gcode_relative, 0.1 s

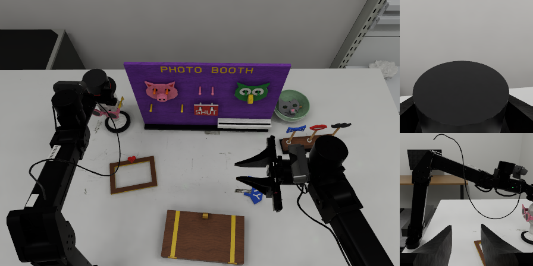R 238 -81 321, 2 100 0, 100 -2 0, 29. L 559 333 239, 98 -7 -20, -7 -100 1, 73. Camera 5 0 908, 49 1 -87, 1 -100 -1

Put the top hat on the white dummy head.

T1 G91 G1 X0.0 Y0.0 Z0.0 A0.0 B0.0 C0.0 S29.7
T2 G91 G1 X0.0 Y-0.6 Z-2.0 A0.0 B0.0 C0.0 S31.4
